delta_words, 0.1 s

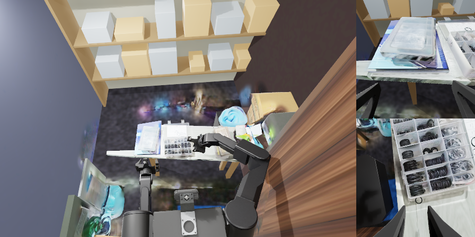R 73 1256 583, -48 87 6, 17 2 98, 29. L -234 1275 509, -5 39 92, 100 1 5, 99. Camera 1335, -2 83 55, 100 3 0

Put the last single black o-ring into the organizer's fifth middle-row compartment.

R right 23 down 17 away 4 tipaway 1 ccw 11 tipright 1 open 2
